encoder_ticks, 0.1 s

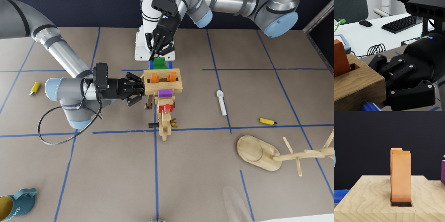R joints 43 -40 44 42 125 34, 509 -19 256, -8 99 -14, 99 6 -10, 15. L joints -11 -121 -113 -127 -53 -37, 402 -10 294, 73 -47 -50, -54 -84 1, 0. Camera 807 5 703, -41 7 -91, 6 100 5
2532,1594,2551,2531,3475,2435,15,1925,671,766,601,1446,1629,0

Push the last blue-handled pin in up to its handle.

2532,1594,2551,2531,3475,2435,0,1920,669,769,599,1441,1629,0
